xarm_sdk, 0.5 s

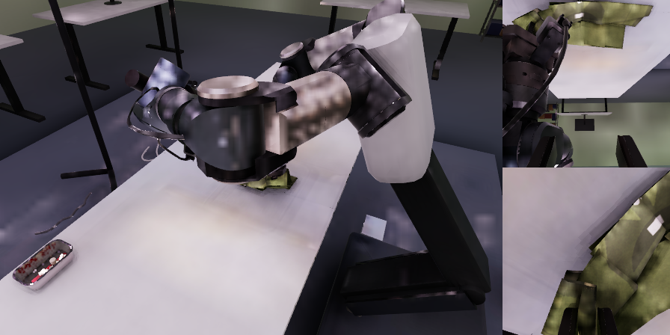R 222 39 98, -2 -16 -99, 67 -73 11, 12. L 336 172 332, 1 -77 -64, 100 1 0, 45. Camera -84 792 755, 36 -70 -61, -89 -46 0
right.set_servo_cartesian([221.8, 38.7, 97.6, 173.9, 7.3, 41.8])
right.set_gripper_position(229)
left.set_servo_cartesian([336.1, 172.3, 331.6, 179.8, 50.2, 90.4])
left.set_gripper_position(850)

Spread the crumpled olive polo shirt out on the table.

right.set_servo_cartesian([277.6, 20.4, 188.6, 176.7, -5.3, 26.0])
right.set_gripper_position(160)
left.set_servo_cartesian([336.0, 172.2, 331.6, 179.8, 50.3, 90.4])
